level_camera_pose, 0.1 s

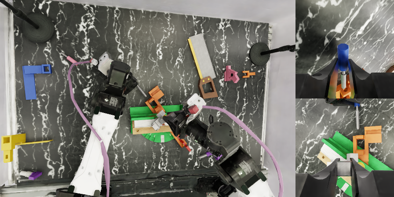R 168 545 -97, -61 64 48, 77 31 56, 18. L 58 688 30, 27 87 42, 68 -48 55, 16. Camera 723, 18 98 -7, 98 -18 0
R542636226439564548577531556018 L514672258527587542568452555016

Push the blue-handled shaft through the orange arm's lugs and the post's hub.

R542637236446553565580508560000 L516672258530585543568449553000
